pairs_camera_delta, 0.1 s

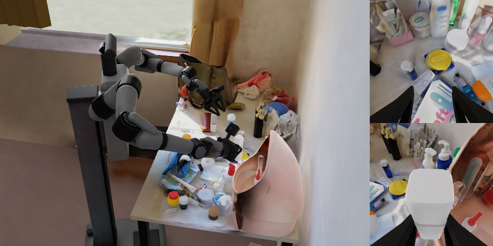R 216 105 1654, 65 1 76, 69 41 -59, 29. L 177 -56 1979, 62 78 -5, -62 46 -63, 44. Camera 1287, 0 -83 -56

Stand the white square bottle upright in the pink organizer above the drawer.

R: position x=+5 y=+3 z=-12 rotation rx=+0.0 ry=+3.5 rz=+1.9 grip=-11 | L: position x=+0 y=+3 z=+11 rotation rx=-0.9 ry=-2.1 rz=-2.3 grip=+1
